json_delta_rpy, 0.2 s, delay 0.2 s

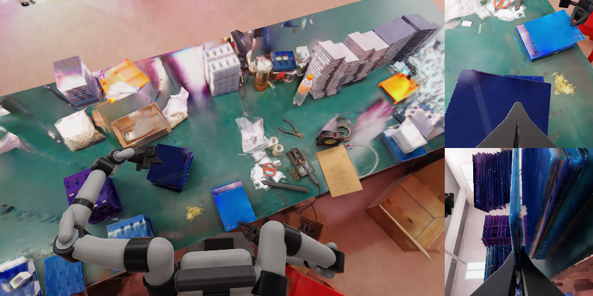R 184 -113 43, 68 74 -4, -5 -2 -100, 3. L 427 226 308, -6 -74 -67, -100 8 0, 0. Camera 48 -16 1354, 38 -2 -92, -5 -100 0

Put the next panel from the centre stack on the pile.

{"right": {"position": {"x": -0.1, "y": 0.1, "z": 0.0}, "grip": 0.35}}
